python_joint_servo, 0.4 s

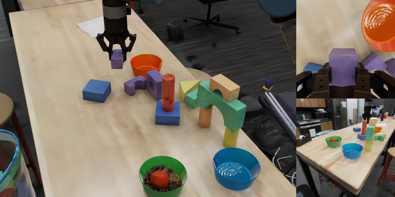R joints -217 -58 70 -101 -90 66, 642 -322 110, 0 0 -100, -97 23 0, 30. Camera 740 744 729, -15 -79 -60, -98 19 0
arm.servo_j([-3.794, -1.017, 1.224, -1.770, -1.573, 1.149])
arm.gripper.move(0.030)

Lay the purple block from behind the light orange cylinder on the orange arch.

arm.servo_j([-3.793, -1.034, 1.165, -1.703, -1.573, 1.150])
arm.gripper.move(0.000)
